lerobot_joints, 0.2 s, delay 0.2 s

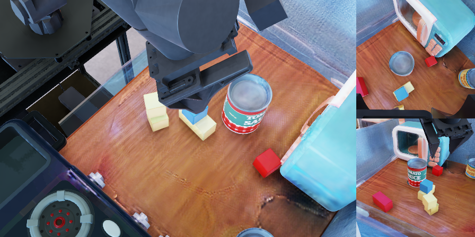R joints -6 93 86 -62 -24 -52, 348 2 164, 38 38 -85, 76 -65 5, 54. Camera 491 -186 552, -30 34 -89, 75 66 0
{"j1.pos": -6.0, "j2.pos": 92.6, "j3.pos": 85.9, "j4.pos": -61.9, "j5.pos": -24.5, "j6.pos": -51.7, "grip.pos": 72}

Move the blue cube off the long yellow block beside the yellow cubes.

{"j1.pos": -2.3, "j2.pos": 101.6, "j3.pos": 87.6, "j4.pos": -72.6, "j5.pos": -23.0, "j6.pos": -81.3, "grip.pos": 72}
